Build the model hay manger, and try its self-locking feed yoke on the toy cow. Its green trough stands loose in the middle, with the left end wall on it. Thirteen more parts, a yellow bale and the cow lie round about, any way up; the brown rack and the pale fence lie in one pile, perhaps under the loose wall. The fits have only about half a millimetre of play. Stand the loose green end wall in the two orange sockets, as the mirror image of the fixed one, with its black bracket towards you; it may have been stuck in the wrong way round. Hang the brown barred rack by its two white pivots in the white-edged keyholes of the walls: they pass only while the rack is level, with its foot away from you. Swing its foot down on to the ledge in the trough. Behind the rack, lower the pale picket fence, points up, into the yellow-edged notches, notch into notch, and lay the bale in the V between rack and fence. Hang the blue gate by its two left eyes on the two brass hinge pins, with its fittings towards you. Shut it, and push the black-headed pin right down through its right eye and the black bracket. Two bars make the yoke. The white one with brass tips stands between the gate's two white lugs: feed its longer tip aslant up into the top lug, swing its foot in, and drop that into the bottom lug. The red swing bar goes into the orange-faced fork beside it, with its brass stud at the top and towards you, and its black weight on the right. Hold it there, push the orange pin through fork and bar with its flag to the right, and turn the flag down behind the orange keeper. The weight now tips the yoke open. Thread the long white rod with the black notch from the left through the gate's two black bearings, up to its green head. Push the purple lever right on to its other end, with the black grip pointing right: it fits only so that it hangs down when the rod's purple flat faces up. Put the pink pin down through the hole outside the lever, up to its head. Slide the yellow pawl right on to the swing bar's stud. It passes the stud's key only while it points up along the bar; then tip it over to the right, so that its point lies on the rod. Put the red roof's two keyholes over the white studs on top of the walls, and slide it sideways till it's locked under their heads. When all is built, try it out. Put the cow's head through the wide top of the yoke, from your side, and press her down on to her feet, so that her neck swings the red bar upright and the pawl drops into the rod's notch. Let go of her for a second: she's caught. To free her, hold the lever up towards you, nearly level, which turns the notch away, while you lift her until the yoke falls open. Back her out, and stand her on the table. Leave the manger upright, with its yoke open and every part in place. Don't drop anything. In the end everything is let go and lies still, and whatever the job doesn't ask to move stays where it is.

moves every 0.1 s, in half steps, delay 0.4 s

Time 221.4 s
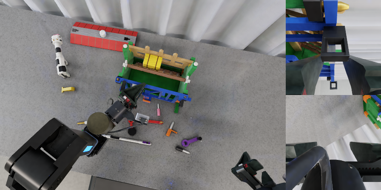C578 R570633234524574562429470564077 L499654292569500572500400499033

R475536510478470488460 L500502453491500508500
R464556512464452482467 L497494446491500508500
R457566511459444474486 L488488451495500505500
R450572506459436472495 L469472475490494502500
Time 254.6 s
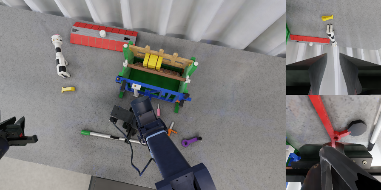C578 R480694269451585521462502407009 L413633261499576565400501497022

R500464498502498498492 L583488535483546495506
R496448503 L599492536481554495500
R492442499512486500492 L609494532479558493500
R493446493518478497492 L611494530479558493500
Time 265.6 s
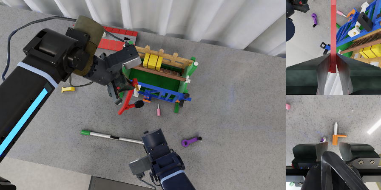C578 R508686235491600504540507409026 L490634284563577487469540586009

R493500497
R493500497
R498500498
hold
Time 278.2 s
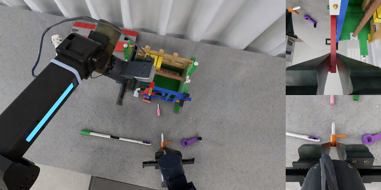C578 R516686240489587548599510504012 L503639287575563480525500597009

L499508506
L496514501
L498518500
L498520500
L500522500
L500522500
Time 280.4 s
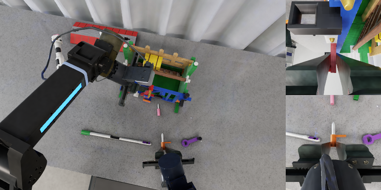C578 R516686240489587548599510504012 L504652288575563480526500597009

L500504500
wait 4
R486492523501506506490
R469486546502514512490
R452478565503522516490
R445476570499526520490
R443474572498528523490
R445474570498528523490
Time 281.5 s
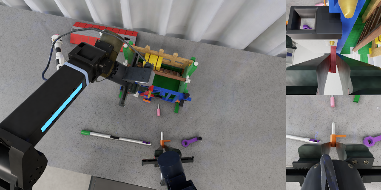C578 R513684245488585550599514500012 L504653288575563480526500597010

R451480561497524519490
R456482554497520517490
R479490546498514511490
R495496543497510507490
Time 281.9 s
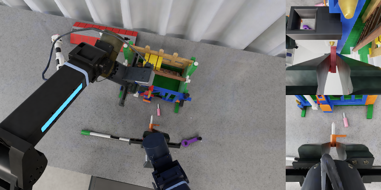C578 R501678260485583554595527485012 L504653288575564480526500597010

R502502524
R503504508
R498504498
hold
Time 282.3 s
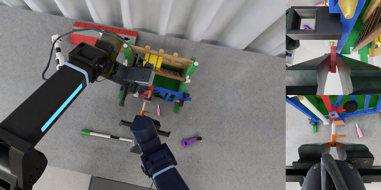C578 R495676270484582556591534476012 L504653288575564480526500597010

hold
hold
hold
hold
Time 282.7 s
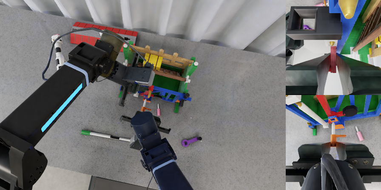C578 R496676271485582555591534475013 L504653288575564480526500597010

hold
hold
R505500505
R508500513502502500490
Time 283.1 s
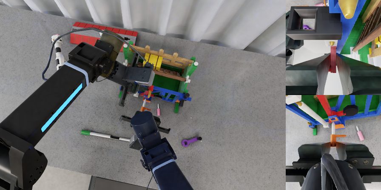C578 R496676271484582555590534475013 L504653288575564480526500597010

R509500517
R507500517
R505498517
R505498517
R507500517
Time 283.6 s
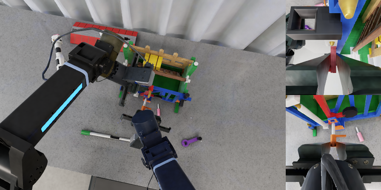C578 R497676273484582555590535474013 L504653288575564480526500597010

R509502515
R509500517
R509500517
R506502511
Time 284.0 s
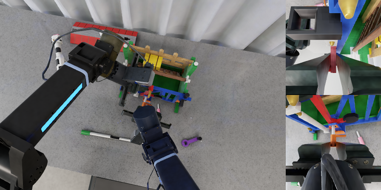C578 R497676276484582555590536474013 L504653288575564480526500597010

R506502511
R509502515
R507502517
R508500513
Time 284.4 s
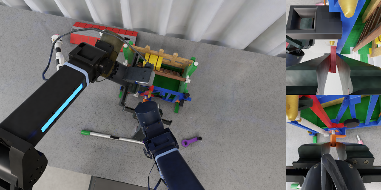C578 R498676279484582555590535474013 L504653288575563480526500597010

R508500511
R507500505
R507500503
R507500503
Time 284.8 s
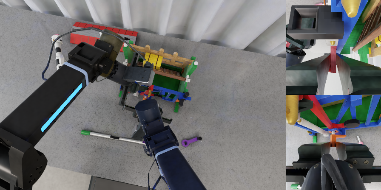C578 R498676280483582555590535474013 L504652288575563480526500597010

R505500503
R504500501
hold
hold
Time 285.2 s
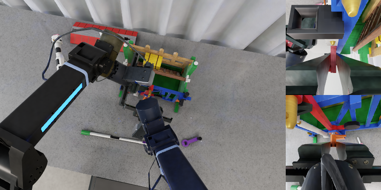C578 R498676280483582555590535474013 L504652288575563480526500597010

hold
hold
hold
R502500502500500498525 L500500500500500500517
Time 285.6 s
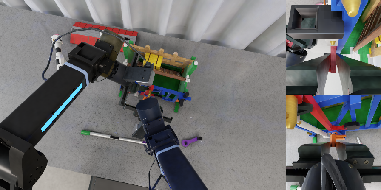C578 R498676280483582555590535475013 L504652288575563480526500597010

R502500502500500498525 L500500500500500500517
R500500500498500500519 L500500500500500500513
R489502494
R487502494498496502500
R491500497
R496500499
hold
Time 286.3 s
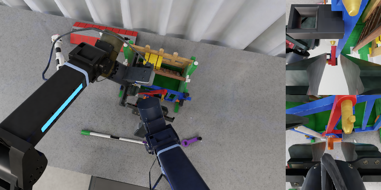C578 R500676281486582556590534473036 L504652288575563480526500597025

hold
hold
R505478491
R513454482
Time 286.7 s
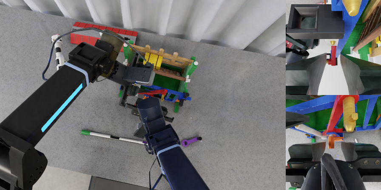C578 R499676281485582555590534474036 L504652288575563480526500597025

R520442472
R523446466
R542450460497512507500 L482486503
R555444462496526513500 L467474508504500499500
R569440466498548523500 L469470507519506495500
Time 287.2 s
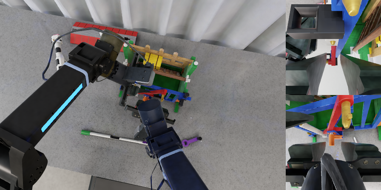C578 R500669278484582556590535475036 L504652288575563480526500597025

R579440464497562531500 L477472506535512490500
R587442463498570535500 L491482495556518484500
R587442461498574537500 L498488490570522482500
R586450457498574539500 L498484486584522480500
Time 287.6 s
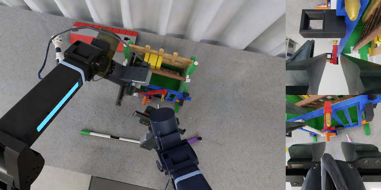C578 R509659270486581556583540462036 L499650288575564481526497596025

R588454457500574538500 L496482476588522481500
R590458454502574538500 L494484475588520481500
R591460452504574538500 L492490477588520483500
R591464450504572538500 L493506483583516486500
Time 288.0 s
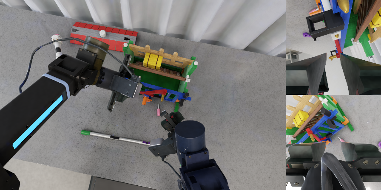C578 R528647262496580560543556429036 L496648283580559497537454581025

R591466448507572539500 L494514489581514486500
R588468445511570539500 L497536507573512488500
R584470443511568539500 L502554522567510491500
R577472442512566536500 L501574528556506493500
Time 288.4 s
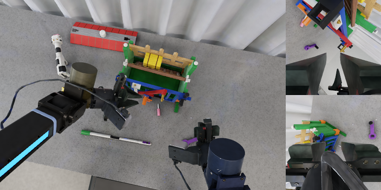C578 R543641254505578562500562421036 L494649277586550512539421548025

R573472439514566536500 L499580529548504494500
R559478441514558532500 L495570521538502496500
R548482449515552528500 L496556513534502494500
R526488471509530519500 L498524511522500496500
